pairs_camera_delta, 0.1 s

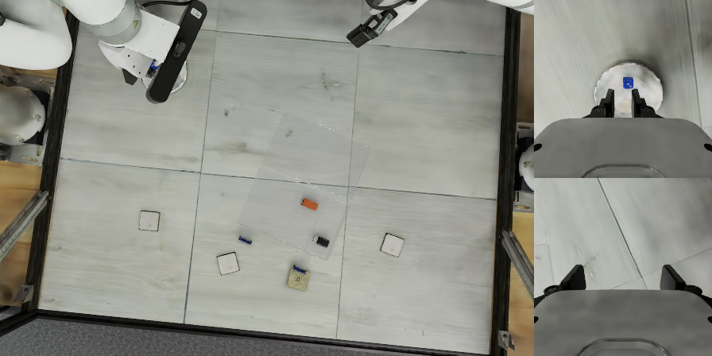R 179 -290 644, -42 11 90, 48 -81 33, 89. L -227 -223 682, -1 7 100, 40 -91 7, 21. Camera 708, 0 -7 -100

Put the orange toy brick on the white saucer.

L: position x=+40 y=+32 z=-14 rotation rx=+0.0 ry=+0.8 rz=+2.8 grip=+1
